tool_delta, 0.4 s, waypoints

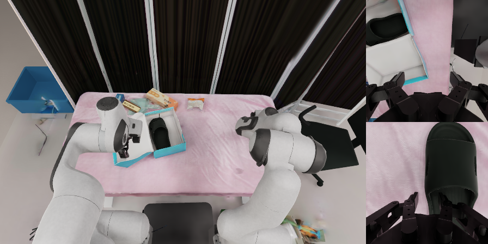R 452 1125 639, 2 98 19, 99 0 -12, 39. L -228 865 422, 0 100 2, -1 2 -100, 85. Camera 1171, 2 84 54, 100 -2 0

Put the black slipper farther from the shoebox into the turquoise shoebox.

R505501509501500499461
